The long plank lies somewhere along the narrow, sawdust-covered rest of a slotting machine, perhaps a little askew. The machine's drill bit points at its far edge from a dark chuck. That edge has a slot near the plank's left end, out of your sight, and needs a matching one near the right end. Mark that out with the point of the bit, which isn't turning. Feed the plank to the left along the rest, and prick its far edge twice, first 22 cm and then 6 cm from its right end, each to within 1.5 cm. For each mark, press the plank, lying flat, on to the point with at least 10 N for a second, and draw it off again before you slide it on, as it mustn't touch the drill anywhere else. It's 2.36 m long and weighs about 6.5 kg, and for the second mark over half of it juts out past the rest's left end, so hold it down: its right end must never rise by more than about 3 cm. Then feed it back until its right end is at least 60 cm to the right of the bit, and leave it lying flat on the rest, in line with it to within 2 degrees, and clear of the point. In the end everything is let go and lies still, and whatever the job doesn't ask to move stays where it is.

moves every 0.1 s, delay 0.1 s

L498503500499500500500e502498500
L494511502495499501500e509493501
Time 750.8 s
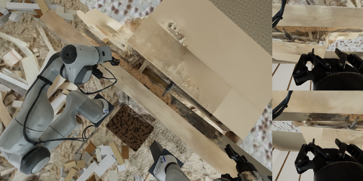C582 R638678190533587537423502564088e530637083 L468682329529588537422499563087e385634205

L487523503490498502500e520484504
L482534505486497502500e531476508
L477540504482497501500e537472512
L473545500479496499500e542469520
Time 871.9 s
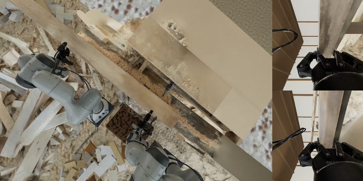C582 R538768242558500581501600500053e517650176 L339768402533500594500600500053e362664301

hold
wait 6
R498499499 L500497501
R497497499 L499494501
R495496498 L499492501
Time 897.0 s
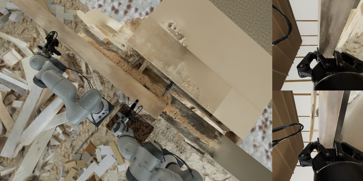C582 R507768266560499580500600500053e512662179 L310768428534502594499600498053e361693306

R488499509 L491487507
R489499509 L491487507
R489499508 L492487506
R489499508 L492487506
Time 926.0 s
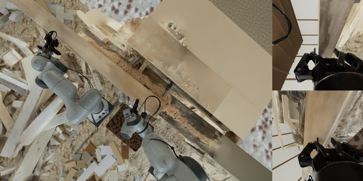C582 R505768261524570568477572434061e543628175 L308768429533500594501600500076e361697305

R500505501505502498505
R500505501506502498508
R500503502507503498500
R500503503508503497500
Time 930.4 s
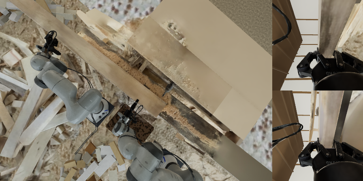C582 R508768266558500582501600499053e513661179 L308768429532502595500600498053e361695306

R502495496 L503487497
R504495495 L504485497
R503496496 L504485498503501500490
R503497496 L503485499503501499490
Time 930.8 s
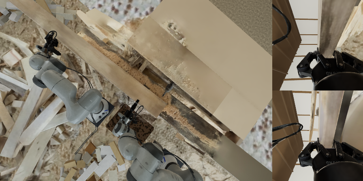C582 R509768265557500582501600499053e513660178 L309768428532504595500600496053e361692306

R503496497 L504485499503501499490
R504495496 L504485499504501499490
R505495496 L505485498504501499490
R505496496 L506485498504501499490
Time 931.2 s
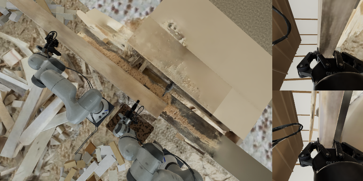C582 R509768264557501582501600498053e513659178 L309768427532504595500600496053e361690306

R505496495 L506485498504501499490
R505496495 L506485499504501499490
R505494496 L506485499504502499490
R506494496 L507485499504502499490
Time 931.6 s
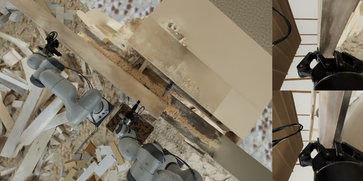C582 R511768263557501582501600498053e513658178 L311768426532504595499600496053e361687306

R506495495 L507485499504502499490
R507495495 L508485498504501499490
R506495495 L507485499504501499490
R506494496 L507485499504501498490
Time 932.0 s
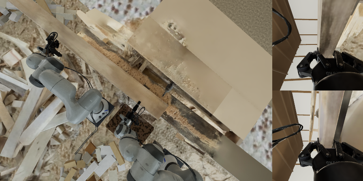C582 R512768262557501582501600498053e513658178 L312768424532504595499600496053e361686305

R506494496 L507485500504501498490
R506495496 L507485499504501498490
R507495495 L508485499504501499490
R506495496 L508485499504501499490
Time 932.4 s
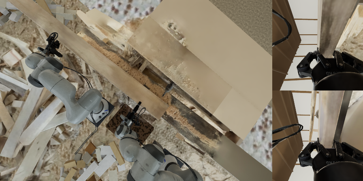C582 R513768261557501582501600498053e514657178 L313768423532504595499600496053e361684305

R506494496 L508485500504502498490
R506493496 L507485500504502498490
R506494496 L508485500504502498490
R507494495 L508485499504501499490
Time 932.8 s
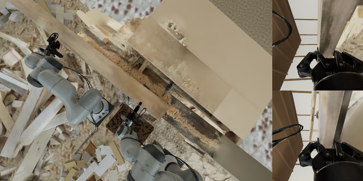C582 R514768260557501582501600498053e514656177 L314768422532504595499600496053e361682305

R507495495 L508485499504501499490
R506494496 L508485500504501499490
R506493496 L507485500504501499490
R506493496 L508485500504501499490
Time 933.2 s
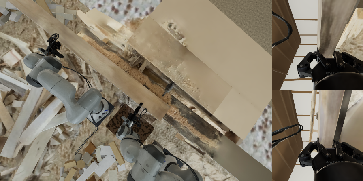C582 R516768258557501582501600498053e514656177 L316768421532505595499600495053e361680305

R507494496 L508485500504501499490
R506494496 L508485500504501499490
R506494496 L508485500504501498490
R506493496 L508485500504501498490
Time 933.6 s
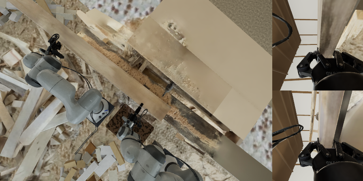C582 R517768257557501582501600498053e514655177 L317768420532505595499600495053e361679305

R506493496 L508485500504502498490
R506494496 L508485500504502499490
R506494495 L508485500504501499490
R507494495 L509485499504501499490
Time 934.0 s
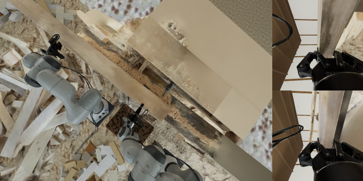C582 R519768256557501582501600498053e515654177 L319768419532505595499600495053e361678305

R507493495 L508485499504501499490
R506493496 L508485500504501498490
R500500500500500500490 L500500500500500500490
R500500500 L500500500
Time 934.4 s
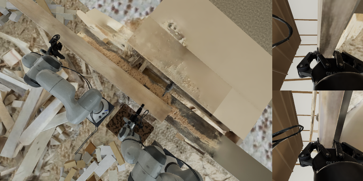C582 R520768255557501582501600498053e515654177 L319768418532505595499600495053e361677304

L495500504
R499497501 L495500504
R499497501 L495500504
R499496500501501500490 L495497504502499499490
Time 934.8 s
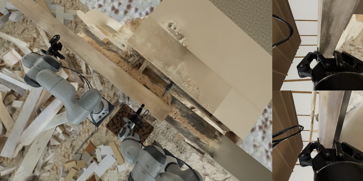C582 R520768255557501582501600498053e515654177 L320768418533504594499600496053e361677304

R500496500502502500490 L496493505504500499490
R501496499 L496491504504499499490
R502496499 L497489504504499499490
R504496498 L498488503503499499490
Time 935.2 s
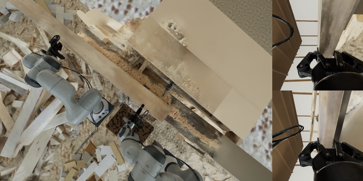C582 R519768255558501581501600498053e515654177 L320768418534503594500600497053e361678304

R505495497 L498486503503499499490
R506495496 L499486502503499499490
R507496495 L500486502503499499490
R508497494 L501486501503499500490
R509497494 L502486500503499499490
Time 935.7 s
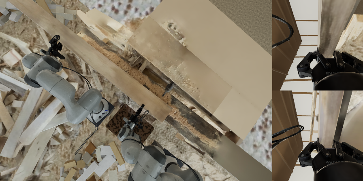C582 R520768255558501582501600498053e515654177 L320768418533503594500600497053e361677304

R510496493 L503487500503500499490
R510496493 L504487500503500499490
R510496493 L504487500503500499490
R510497493 L505486500503500499490
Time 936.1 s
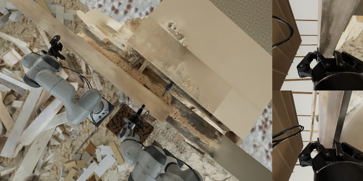C582 R521767254557501582501600498053e515653176 L321768417533504594500600496053e361676304

R510496493 L505486501504500499490
R510496493 L505486501504500499490
R510495493 L505486501504500499490
R511496493 L506486500504500499490
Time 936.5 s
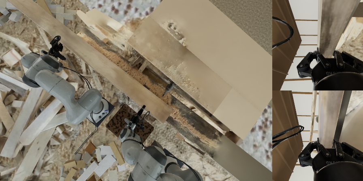C582 R522767253557501582501600498053e515653176 L322768416532504595500600496053e361674304

R511496493 L506486501504501499490
R511496493 L506486501504501499490
R510495493 L506486501503501499490
R511495492 L506486501503500499490
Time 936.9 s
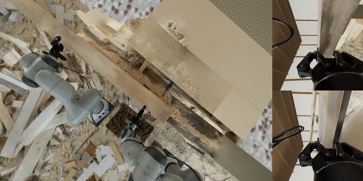C582 R523768252557501582501600498053e515652176 L323768415532503595500600496053e361673304

R511496492 L506486501503500499490
R510496493 L506486501504500499490
R510496493 L506486501504500499490
R510495493 L506486501504501499490
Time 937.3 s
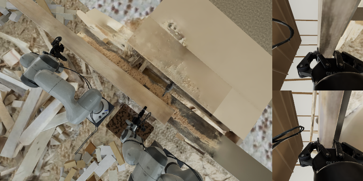C582 R525768250557501582500600498053e516652176 L325768413532504595500600496053e361672303

R511495493 L506486501504501499490
R511495493 L506486502504501499490
R511495493 L507486501504500499490
R511495493 L507486501504500499490
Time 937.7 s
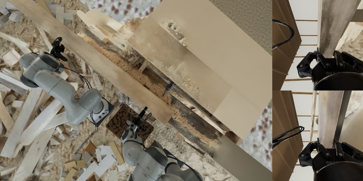C582 R526767249557501582500600498053e516651176 L326768412533504594500600496053e361671303

R511495493 L507486501504500499490
R510495493 L506486502503501499490
R510495493 L506486502503501499490
R511495493 L506486501503501499490
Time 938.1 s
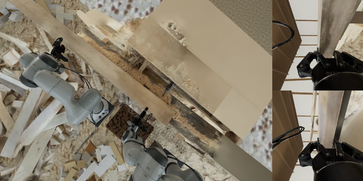C582 R528767248557501582500600498053e516651176 L328768411532504595500600496053e362669303

R511495493 L507486501504500499490
R511495493 L507486501504500499490
R510495493 L506486502504500499490
R510495494 L506486502504501499490
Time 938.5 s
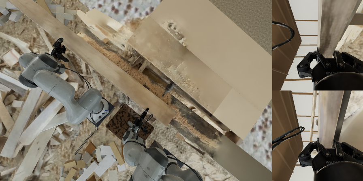C582 R529767247557501582500600498053e516650175 L329768410532504595500600496053e362668303

R510495494 L506486502504501499490
R511495493 L507486501504501499490
R511494493 L508486501503500499490
R511494493 L507486501503500499490
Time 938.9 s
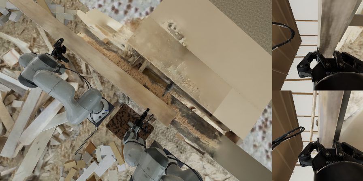C582 R531767246557501582500600498053e516650175 L331768409532503595500600496053e362667302

R510494493 L507486502503500499490
R510495494 L506486502504501499490
R510495493 L506486502504501499490
R510495493 L507486502504501499490
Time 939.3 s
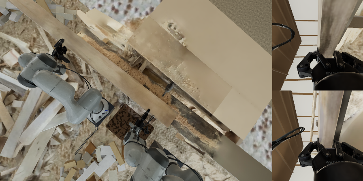C582 R532767245557501582500600498053e516649175 L332768408532504595500600496053e362666302

R511494493 L507486501504500499490
R511494493 L507486501504500499490
R510494493 L507486501504500499490
R510494494 L506486502503501499490
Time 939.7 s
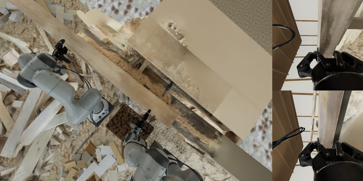C582 R533767243557501582500600498053e517649175 L334768407532503595500600496053e363665302

R510494494 L506486502503501499490
R510494494 L507486502503501499490
R511495493 L507486501504500499490
R511495493 L507486501504500499490
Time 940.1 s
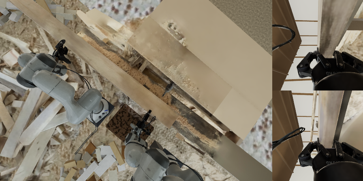C582 R535767242557501582500600498053e517649175 L335768406532504595500600496053e363664302

R506494496 L504486503504500499490
R500494499 L501486505504501499490
R500495500 L500489505504501499490
R499496501 L499492506504501499490
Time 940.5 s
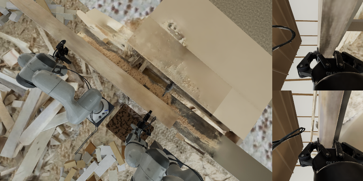C582 R535767242558501581500600498053e517649175 L336768406533503594500600496053e363664302

R500498501 L499495506503500499490
R499498502 L499498506
R499498502 L498500507
R499497502 L498500507
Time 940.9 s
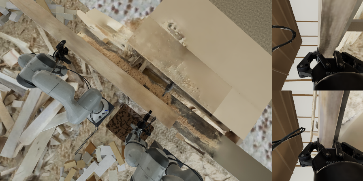C582 R535768242559501581500600498053e516650175 L336768406533502594501600498053e362665302

R499497502 L498500507
R499497502 L498500506
R499497502 L498500506
R499497502 L498500507
R499497502 L498500507
R499496502 L498500507
R498497501 L498500507
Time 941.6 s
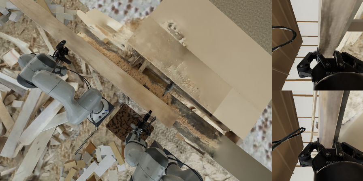C582 R536768242559500581501600499053e516650175 L336768406534501594501600498053e362666302

R498497501 L498500506
R498498501 L498500506
R498498501 L498500506
R498498501 L498500506
R498498501 L498500506
R499497501 L498497506
R499495501 L498494505
R501494500 L498491505
R502494499 L498489504
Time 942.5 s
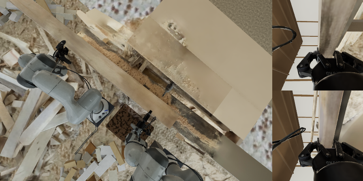C582 R536767242559500581501600499053e516650175 L336768406534501594501600498053e362665302

R504496498 L498488504
R505498496 L499486503
R506499495 L499486502
R507500495 L500486502
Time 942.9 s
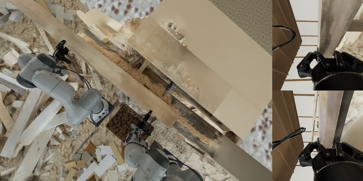C582 R536766242558499581502600500053e517648175 L336768406533503594501600497053e363664302

R508501494 L502486501503500500490
R509501492 L503486500503500500490
R510501491 L504486499503500500490
R511500491 L505486499503500500490
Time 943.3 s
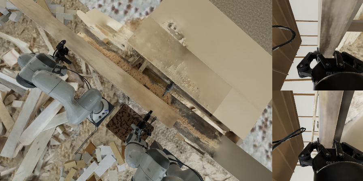C582 R536766242557499582501600500053e517648174 L337768405533503594500600496053e363664301

R511500491 L505486499504500500490
R511500491 L505486500504500500490
R511501491 L506486500504501499490
R511501491 L506486500504501499490
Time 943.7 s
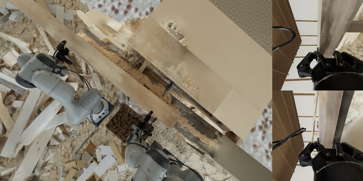C582 R537766241557499582501600500053e517648174 L338768404532504595500600496053e363663301

R512501491 L507486499504501499490
R512500490 L507486499504501499490
R513500490 L508486499504500499490
R512500490 L507486500503500499490
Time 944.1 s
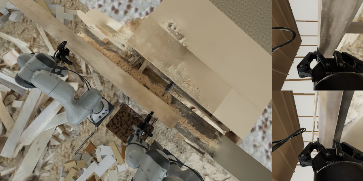C582 R539766239557499582501600500053e517648174 L339768403532503595500600496053e363662301

R512501491 L507486500503501499490
R511501491 L507486500504501499490
R511500491 L507486500504501499490
R512500490 L508486500504501499490
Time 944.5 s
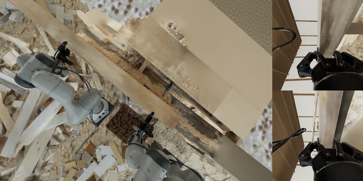C582 R540766238557499582501600500053e517647174 L340768402532504595500600496053e363661301

R513500490 L508486500504501499490
R512500490 L508486500504501499490
R512500490 L508486500503501499490
R512500490 L508486500503501499490
